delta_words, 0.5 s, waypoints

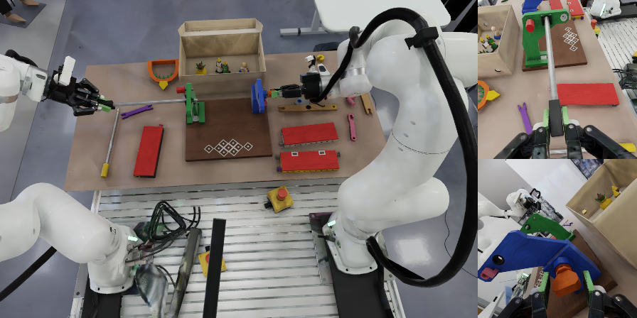R 121 850 676, -99 11 -5, 3 67 74, 51. L -441 763 560, 77 64 4, 5 0 -100, 17. Camera 939, -1 90 43, 100 1 0

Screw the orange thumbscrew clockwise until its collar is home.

R down 1 near 1 tipaway 26 ccw 3 tipleft 1 close 40 L up 1 away 1 tipaway 0 close 17
